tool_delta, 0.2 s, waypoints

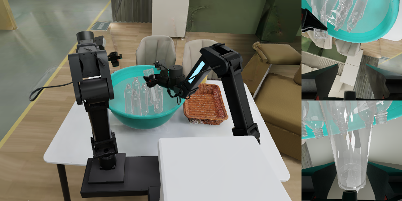R -4 571 918, -71 17 68, -70 -19 -68, 49. L -172 453 834, 28 55 79, -95 28 14, 55. Camera 847, 1 62 79, 100 -1 0

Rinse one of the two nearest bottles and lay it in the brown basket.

R531498501499498500459 L499504504496513516501
